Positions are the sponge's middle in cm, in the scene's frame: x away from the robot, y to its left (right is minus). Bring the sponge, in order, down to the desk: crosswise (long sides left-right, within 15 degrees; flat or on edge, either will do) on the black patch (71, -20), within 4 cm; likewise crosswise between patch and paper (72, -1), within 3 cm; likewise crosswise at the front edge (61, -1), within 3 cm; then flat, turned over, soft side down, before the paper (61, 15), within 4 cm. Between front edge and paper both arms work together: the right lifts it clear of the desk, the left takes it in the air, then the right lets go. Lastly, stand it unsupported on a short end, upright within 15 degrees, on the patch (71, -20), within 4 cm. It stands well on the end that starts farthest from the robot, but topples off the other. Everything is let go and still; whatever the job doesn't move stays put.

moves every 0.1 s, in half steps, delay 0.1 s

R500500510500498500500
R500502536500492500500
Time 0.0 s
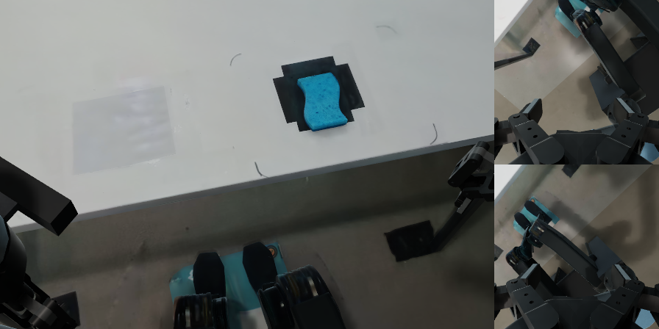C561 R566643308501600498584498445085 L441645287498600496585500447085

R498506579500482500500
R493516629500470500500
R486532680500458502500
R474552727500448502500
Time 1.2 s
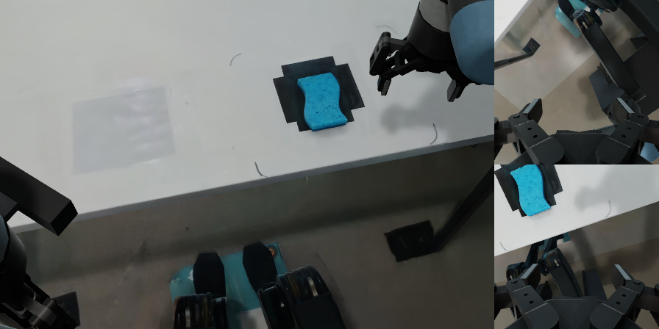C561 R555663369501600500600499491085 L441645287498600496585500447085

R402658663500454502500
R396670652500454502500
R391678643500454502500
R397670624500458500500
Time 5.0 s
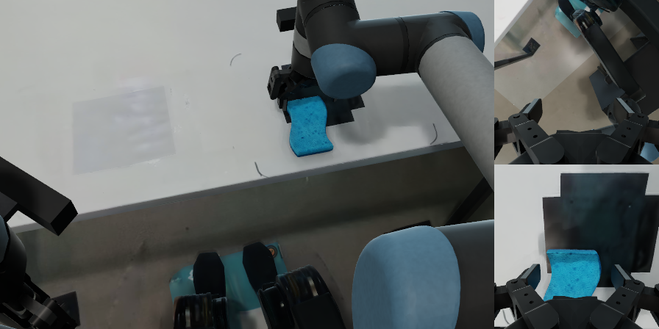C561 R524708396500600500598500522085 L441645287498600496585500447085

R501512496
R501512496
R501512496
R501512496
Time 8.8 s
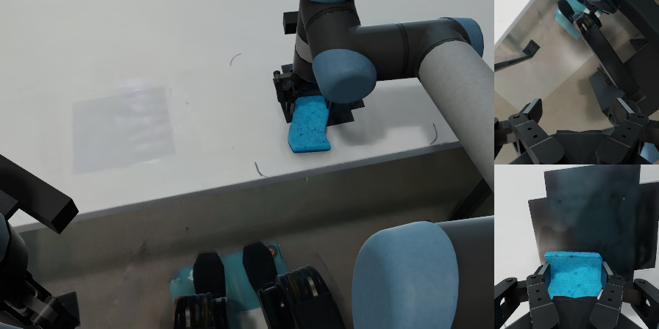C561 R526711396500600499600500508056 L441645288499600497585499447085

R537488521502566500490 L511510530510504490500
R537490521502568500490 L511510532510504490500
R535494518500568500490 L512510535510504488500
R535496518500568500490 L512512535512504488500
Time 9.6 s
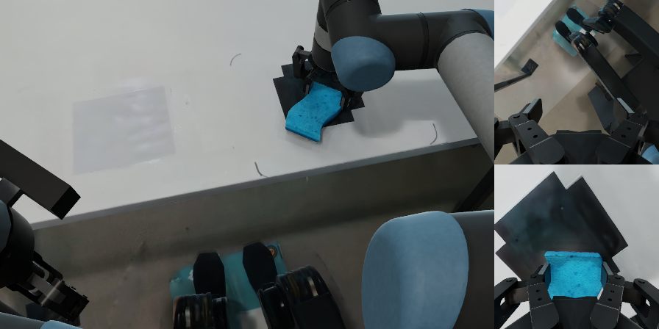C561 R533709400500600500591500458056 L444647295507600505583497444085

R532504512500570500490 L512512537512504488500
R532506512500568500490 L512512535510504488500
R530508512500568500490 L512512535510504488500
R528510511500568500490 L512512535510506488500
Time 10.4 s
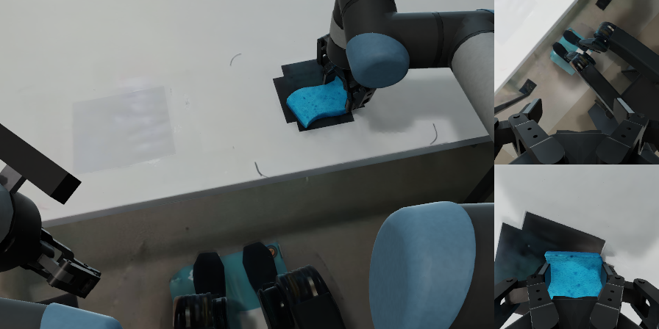C561 R539710402500600499554499416056 L447650303518597514580494440085

R519516507500554500490 L512510535512504488500
R515514505500538500490 L512510535510504488500
R512510502500524500490 L512510535510504488500
R508508501500514500490 L512512535510504488500
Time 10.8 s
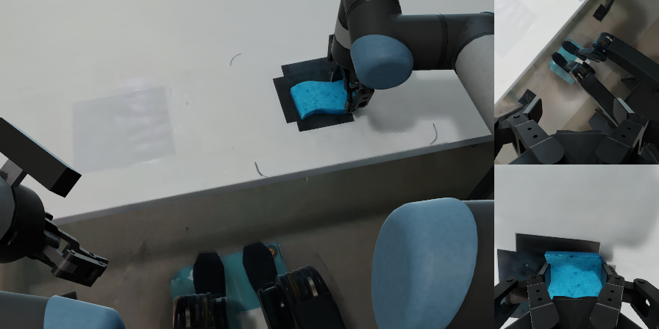C561 R541712403500600500530500405056 L449652308523595519578493438085

R506506501500506500490 L512512535512504490500
R494506499 L513512539512506488500
R482506497 L513514541515506486500
R480506497 L512512535512504488500
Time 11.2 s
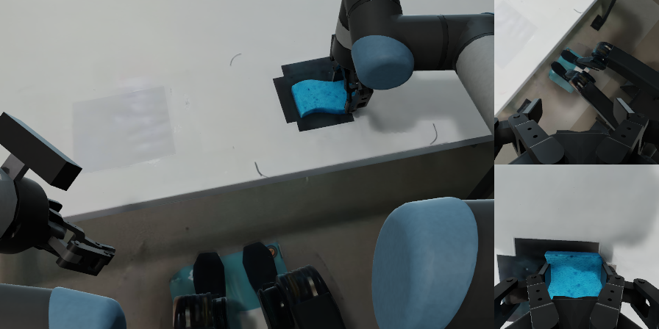C561 R541712403500600500526500404056 L451653312528593523577492436085

R470506497 L512512535512504488500
R462504495 L510510534510504490500
R458504495 L511510532510504490500
R454502496 L510510534510504490500
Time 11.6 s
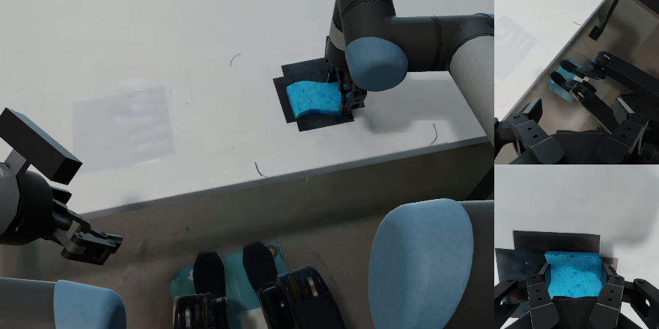C561 R539713403500600500526500403056 L452654316533590527575492434085

R452502496 L512512535512504488500
R452500496 L512512535512504488500
R452500496 L512512535512504488500
R450500493 L512512537512506488500
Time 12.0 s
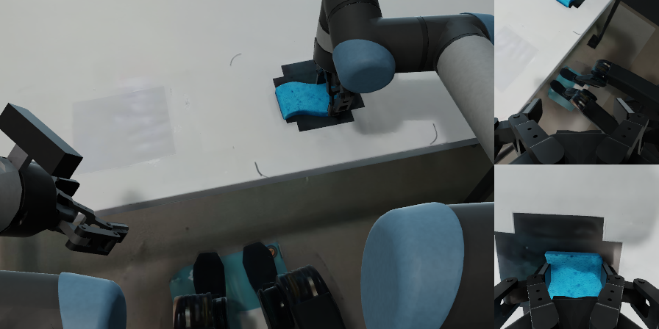C561 R533713402500600500526500403056 L454655320538587530573491433085

R452500494 L510512534510506488500
R450500493 L512512535510506488500
R450500495 L512512535512504488500
R452500496 L512510535512504488500
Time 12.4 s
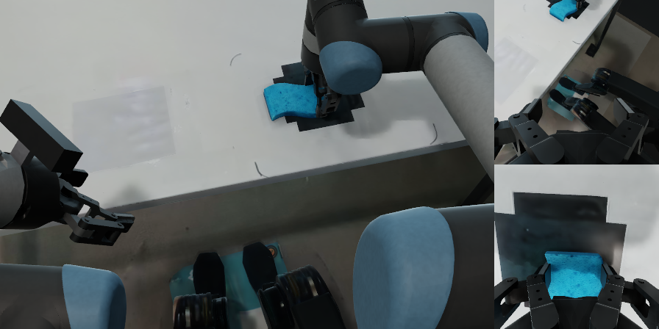C561 R528713401500600500526500403056 L455657324543584533571491431085

R452502496 L512510535512504488500
R450502495 L512510537512504488500
R452502496 L510510534510504488500
R450500495 L510512534510504488500
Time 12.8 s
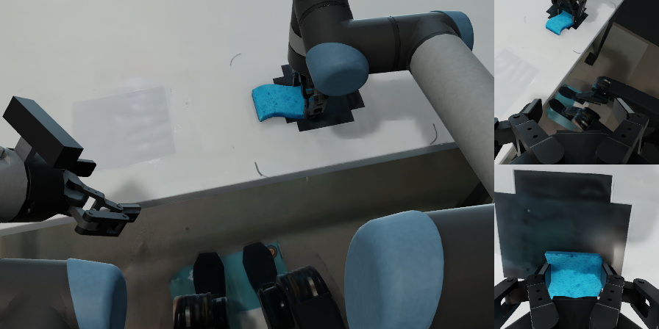C561 R522713401500600500526500403056 L457658328548580537570491429085

R450500493 L510512534512504488500
R452500494 L510512534512504488500
R450500493 L512512535512504488500
R450500493 L512512535512506488500
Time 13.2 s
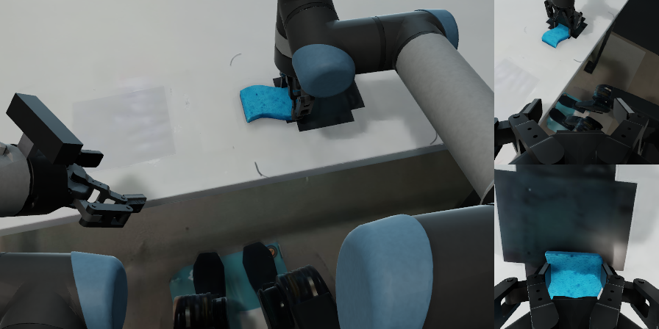C561 R517713400500600500526500403056 L458659333552576539568491427085

R452502496 L510512534510506490500
R450502495 L510512534512506490500
R450502495 L510512534512504488500
R452500494 L510510534512504488500
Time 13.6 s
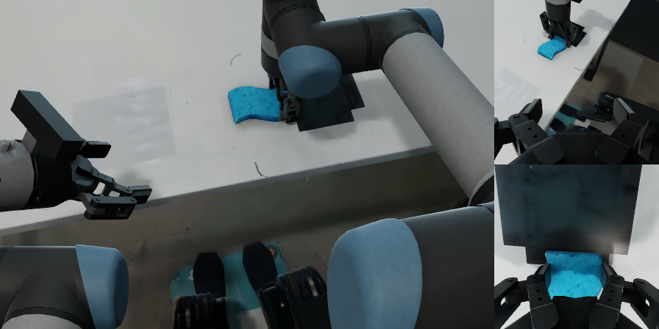C561 R512713399500600500526500403056 L460661336556572541566491425085

R450500493 L512510535512504488500
R450500493 L512512535510504488500
R450502493 L512512535510504488500
R450502493 L510512534510504488500
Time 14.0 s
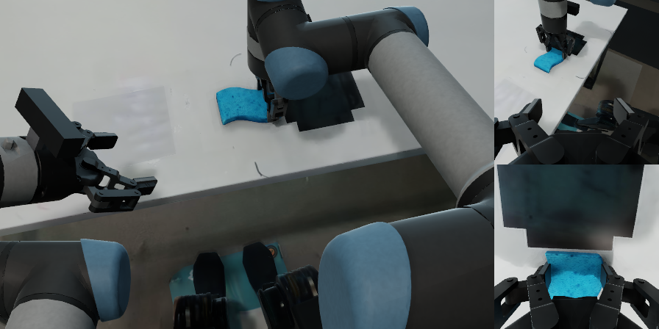C561 R506713398500600500526500403056 L461662341561566544564492424085

R450502495 L510512534510504488500
R452502494 L510510534510504488500
R452502494 L510510534512504488500
R454500494 L510510534512504488500
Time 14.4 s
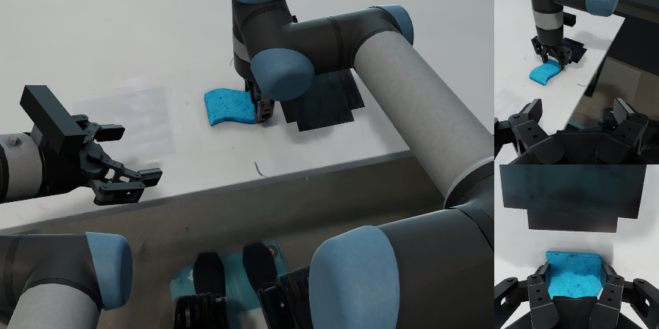C561 R500713398500600500526500403055 L463663345565561545562492422085

R464500496 L510510534512504488500
R474502497 L510510534512504488500
R484502499 L510510534510504488500
R490502498 L510510534512504488500
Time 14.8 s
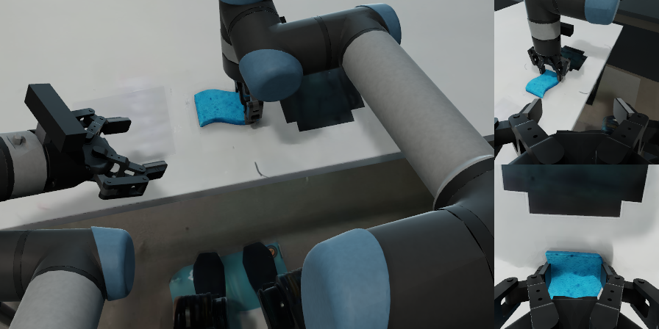C561 R496713397500600500526500403055 L464665349569556547560493421085

R496502489 L511510539512506488500
R498500477 L513510541515506486500
R500500476 L512508537512504488500
R504500466 L510506534512504488500
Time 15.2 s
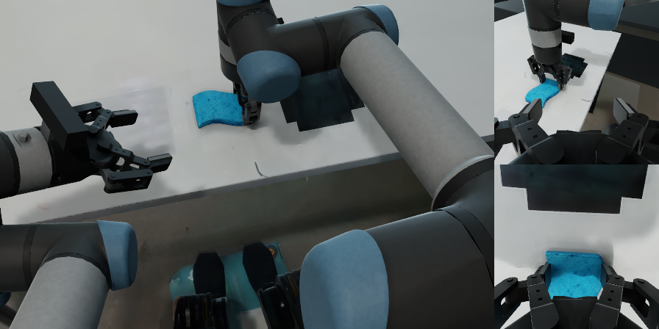C561 R495713396500600500526500403055 L466666353572550548558494419085

R505500460 L510506534512504488500
R505500458 L510506534510504490500
R506500454 L510508536512504488500
R506500452 L510508536512504488500
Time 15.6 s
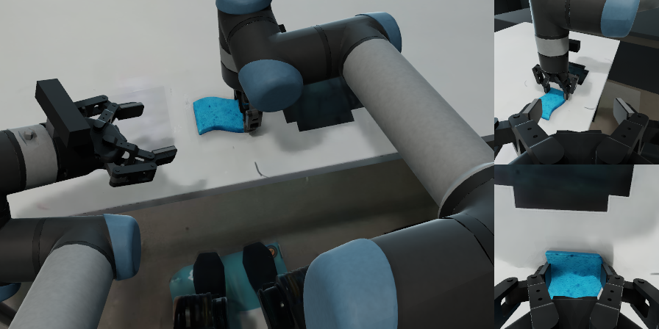C561 R496713393500600500526500403055 L468667357575544549556495418085

R508500453 L510508534512504488500
R509500451 L510508536512504488500
R509500451 L510508536512504488500
R508500453 L510508534510504488500
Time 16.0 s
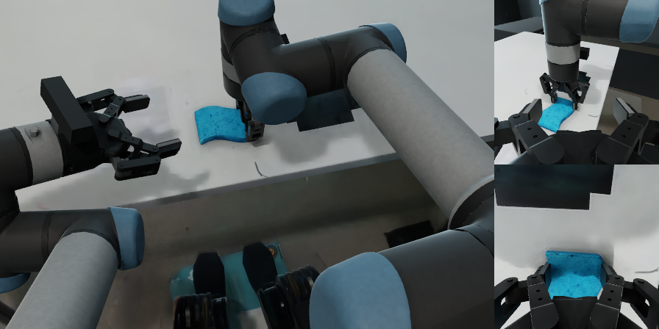C561 R497713387500600500526500403055 L469669361578538549555496416085

R508500453 L510508534510504490500
R508500457 L509508532510504490500
R505500458 L507506530510504492500
R505500462 L507506528510504492500
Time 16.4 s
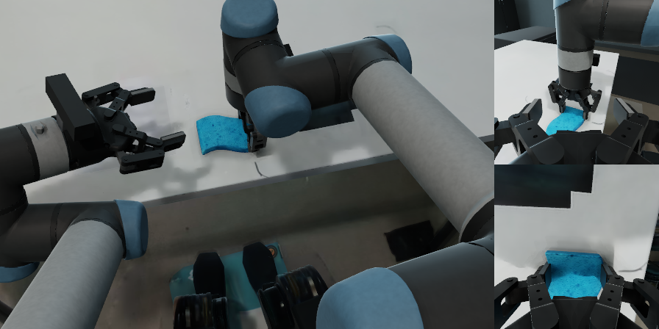C561 R498713382500600500526500403055 L471670365581532549553497415085

R503500470 L504504521507502493500
R505500472 L505504519507502493500
R505500474 L503504517505502495500
R505500474 L503504517505502495500
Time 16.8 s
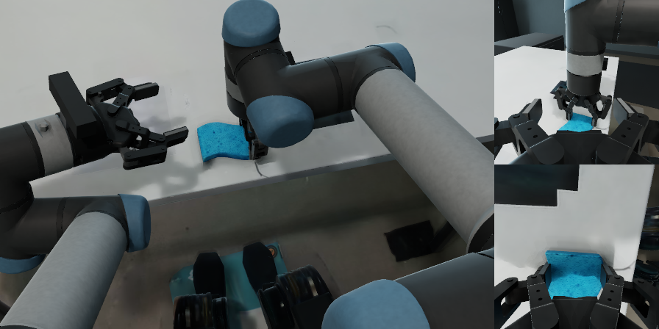C561 R498713379500600500526500403055 L471670367582528549552498415085

R504500476 L503502517505502495500
R504500476 L503502515505502495500
R504498478 L503502515505502495500
R502498480 L502502513505502495500
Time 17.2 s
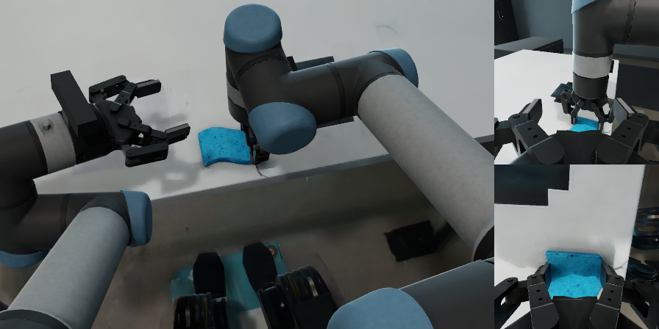C561 R499713376500600500526500403055 L472671369583525549551499414085

R501498482 L502502511
R501500484 L501502508
R502500486 L501500508
R502500486 L501500506
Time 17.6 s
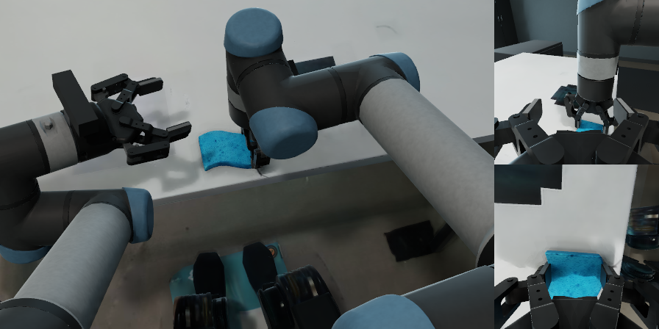C561 R499713375500600500526500403055 L472671370584523549550499414085

R502498486 L499500506
R502498488 L499500506
R502498488 L499500504
R502498488 L501500504502500498500
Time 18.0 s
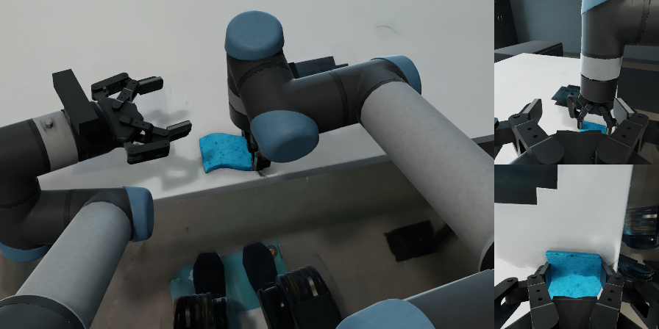C561 R499713374500600500526500403055 L472671371584523549550499414085

R502498488
R500498488 L501500504
R500500488
R500500488
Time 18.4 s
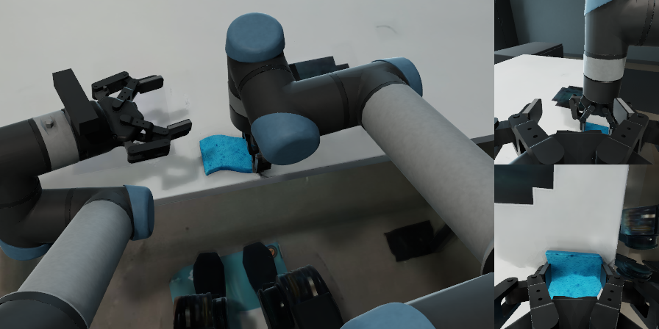C561 R500713372500600500526500403055 L473671371584522549550500414085

R502498488
R502498488 L502502502500502498500
R502498490
R501498492
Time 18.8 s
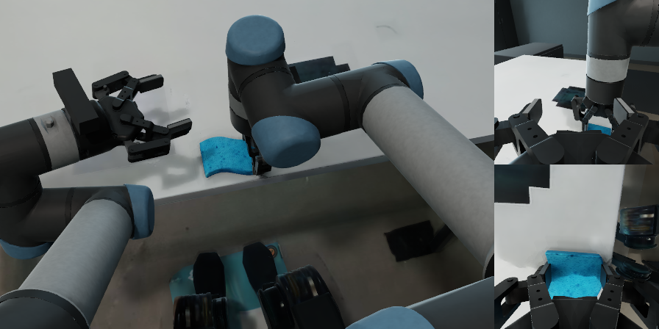C561 R500713371500600500526500403055 L473671372584521549550500414085

R501498494
R501498496
hold
hold
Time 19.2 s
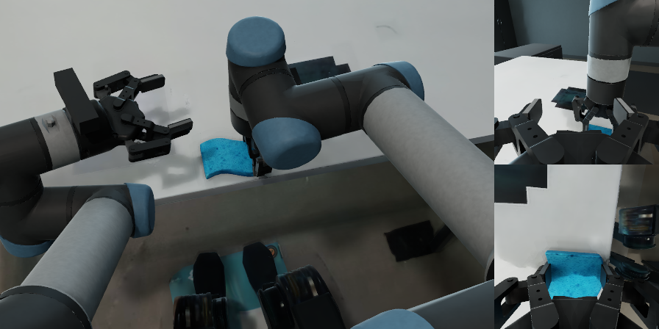C561 R500713371500600500526500403055 L473672372585521548550500413085

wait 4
R497486504496498509490
R495470505493498519490
R492460509486494532490
R492450513482494542490
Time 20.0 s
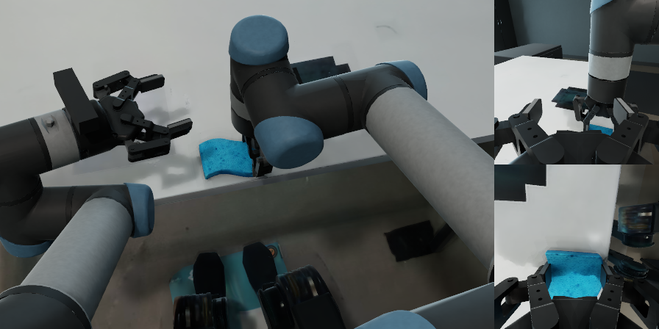C561 R499712370497600498527499404055 L473672372585521548550499413085

R489450514479492549490
R489450516478492553490
R489452516478492555490
R487456518478490557490
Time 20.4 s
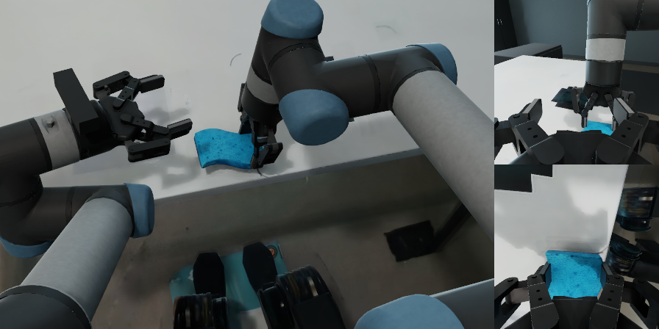C561 R498706371479597490531497405055 L473672372585521549550499413085

R487460518478490557490
R487462518476490557490
R485462518476492557490
R485464518476492557490
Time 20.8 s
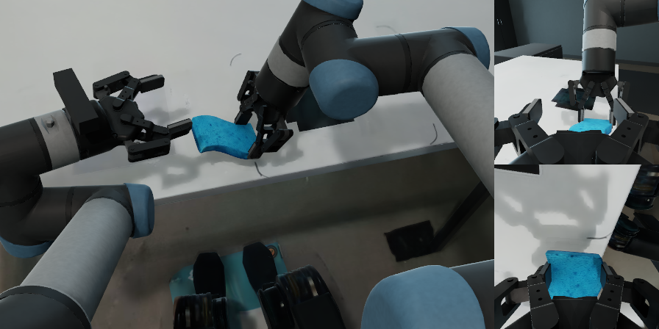C561 R496701373457588479536496407055 L473672372585521549550499413085

R485464516476492557490
R485464516476492557490
R483462515476492557490
R483462515476492557490
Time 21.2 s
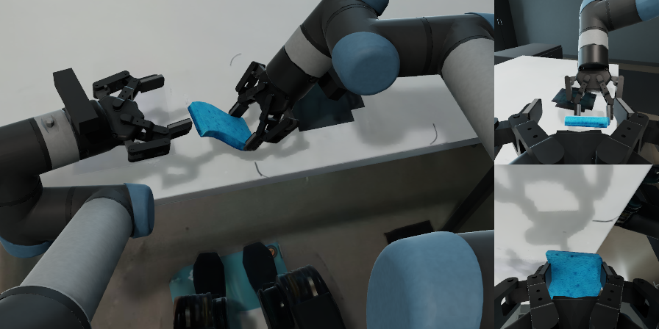C561 R494697374441575470540495409055 L473672372585521549550499413085

R483462517476492557490
R483462517476492557490
R483460517476492557490
R481460515476492557490
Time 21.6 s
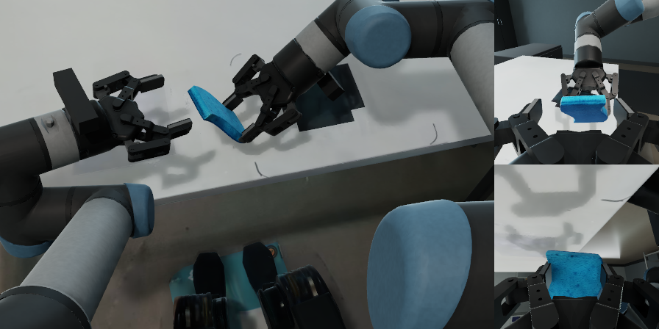C561 R491692375426553459546496411055 L473672372585521549550499413085

R483464513479492551490
R487470514482494544490
R492480511488496530490
R496488509493500519490
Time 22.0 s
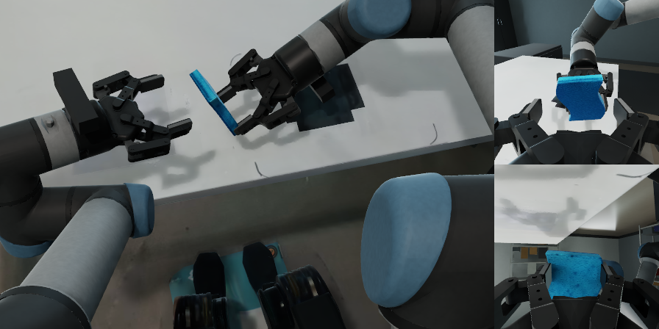C561 R488687376418533452550499413055 L473672372585521549550499413085

R501496508496500511490
R503500507497502506490
R503502507
R503502507
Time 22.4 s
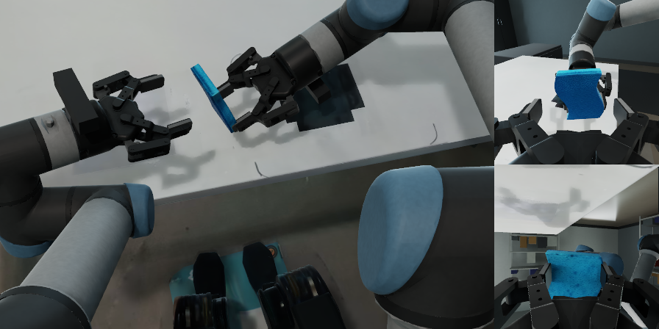C561 R488686376417526451551500414055 L473672372585521549550499413085

R503502505
R503502505
hold
hold
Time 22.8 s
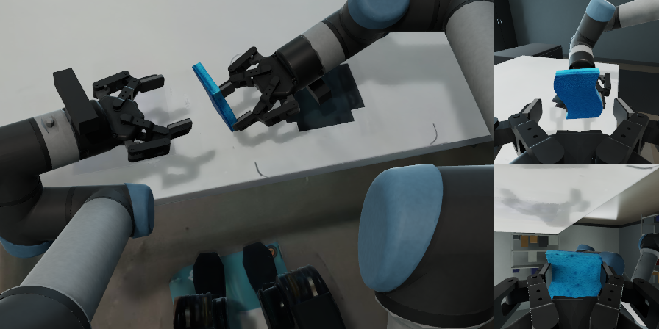C561 R488686377416526452550500413055 L473672372585521549550499413085

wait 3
L522502516496500501500
L563510544488502500500
L585512558484504501500
L576514550486504501500
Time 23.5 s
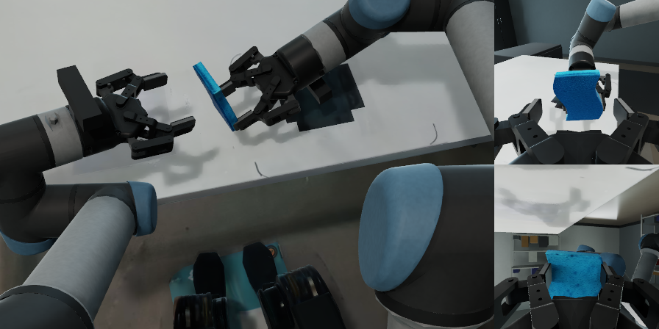C561 R488686377416526452550500413055 L474672373585521548550499413085

L556512536490504500500
L535510520494502501500
L518508511
L509508506
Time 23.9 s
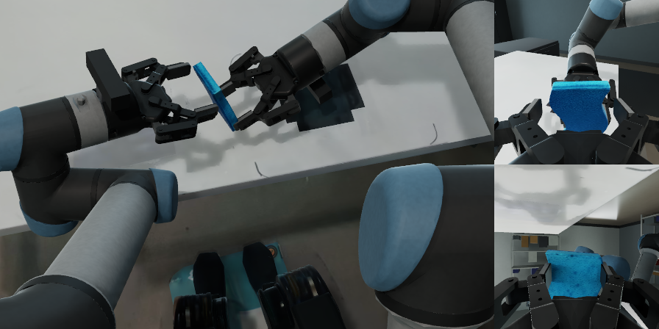C561 R488686377416526452550500413055 L482672378586524546548495413085

L505508505
L504508503
L502506502
hold
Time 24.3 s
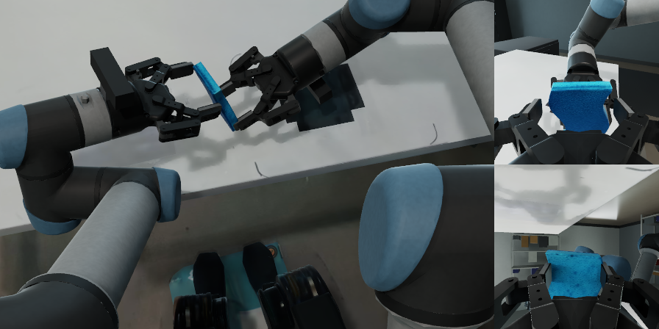C561 R488686377416526452550500413055 L483673379586524546548494413085

hold
hold
hold
hold
L500498500500500500460
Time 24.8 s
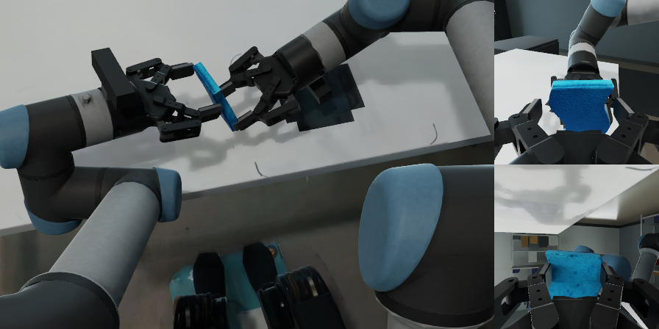C561 R488686377416526452550500413055 L484674379586525545548494413085

L500498500500500500460
L500498500500500500460
hold
L500498500500500500460
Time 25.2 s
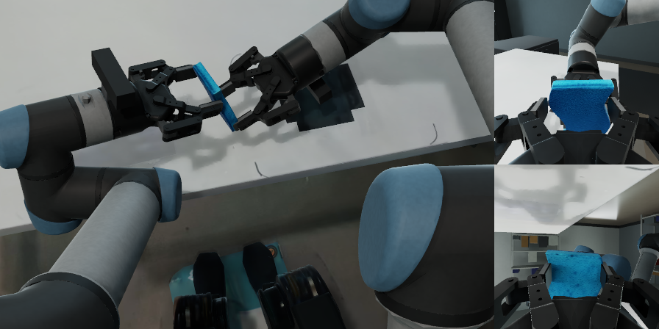C561 R488686377416526452550500413055 L484674379586525545548494413072

L498498500500500500460
L497496495500500500460
L499496496500500500460
L499496496500500500460
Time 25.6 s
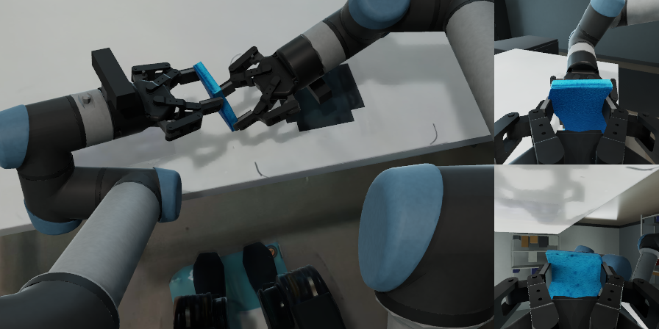C561 R488686377416526452550500413055 L484673379586525545548494413056

L499496496
L499496496
L499496496
R500500500500500500530 L499496496
R500500500500500500530 L498496498
R500500502500500500530 L498496498
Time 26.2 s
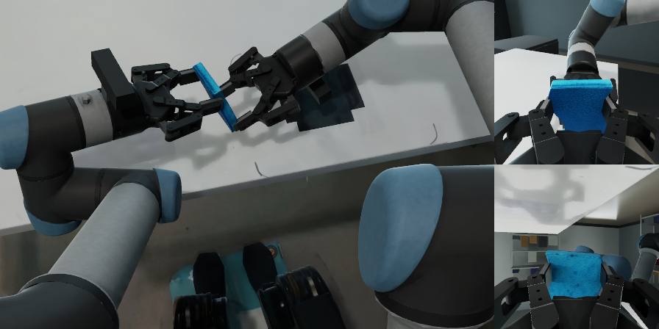C561 R488686377416526452550500413055 L484673379586525545548493413056

R500500502500500500530
R508498501500500500524
R514496500500500500509
R525494498
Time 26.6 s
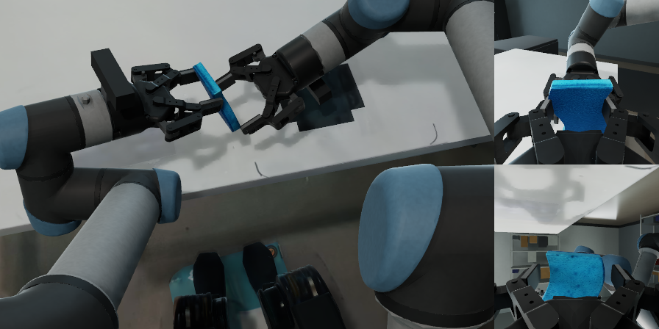C561 R488686377416526451550500414085 L484673378586525545548493413056

R535490496
R541488495 L498502500497498504490
R546486494502500498500 L496504499497498506490
R548486492507500495500 L490510498491498515490
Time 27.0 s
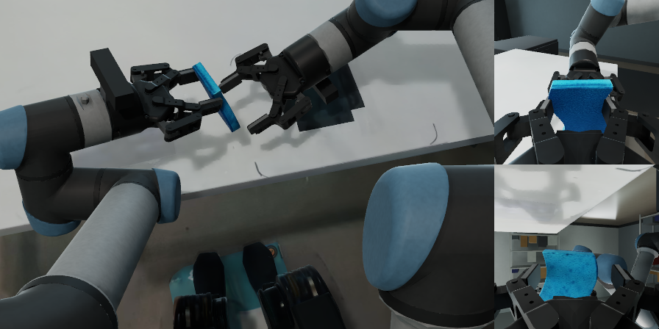C561 R491685376417526451550500414085 L483673378586525545548494413056

R550486493509500494500 L487516496486498522490
R550486493512500490500 L483520493481498529490
R550486493514500488500 L481524493478498535490
R550488493517502487500 L481526491475498536490
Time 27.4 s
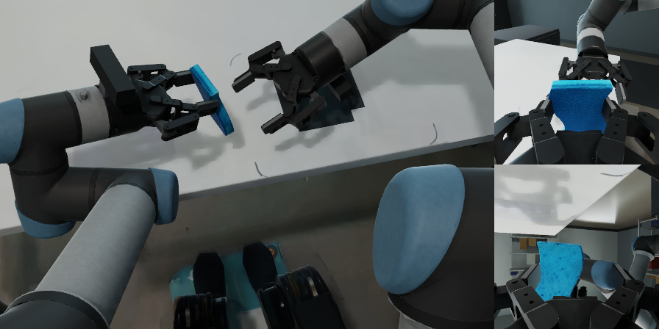C561 R496684375417528452551501414085 L482674378583532545549493413056

R550488495519502485500 L482526489475500538490
R552488495519502485500 L482528489475500540490
R552488495521502485500 L482528489475500540490
R552488495521502485500 L481526491475500540490
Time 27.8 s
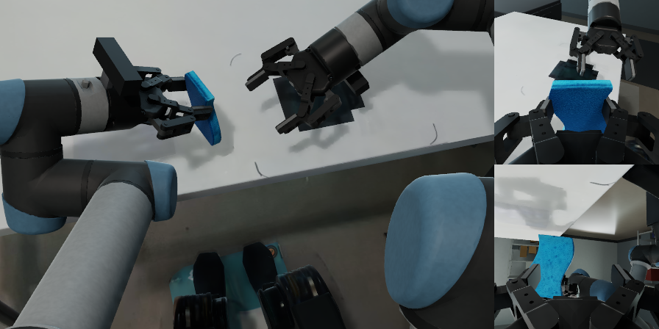C561 R502682374419537455550505414085 L479678377576551541552492415056

R552488493521500483500 L481526491475500540490
R550488493521500483500 L483524491475498540490
R550488493521500483500 L483524491475498540490
R550488495521502483500 L483524491475498540490
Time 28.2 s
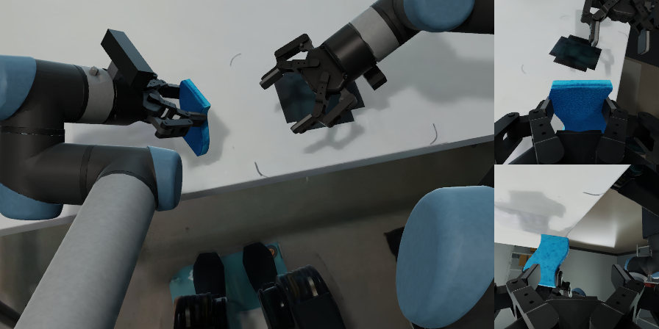C561 R508680373422546458551509414085 L476681376565567535554491416056

R552488495522502481500 L483524493475498538490
R552488495522502481500 L483524493475500538490
R552488495522502481500 L483526493475500538490
R552488495524502482500 L483526493477500539490
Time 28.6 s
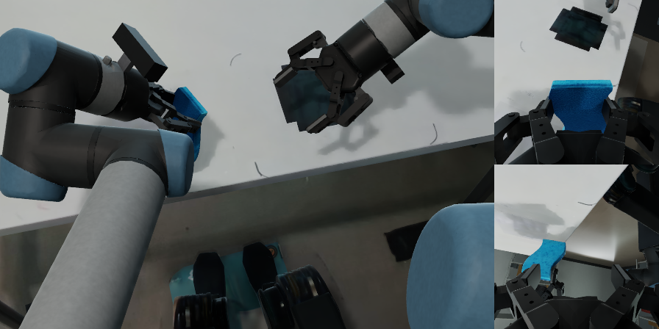C561 R513679373425554462551512415085 L473684374555579528556491417056

R552488495524502482500 L483526493477500539490
R552488495524502482500 L483524495477498537490
R552488493524502482500 L483524495477498537490
R552488493524500482500 L483526495477498537490
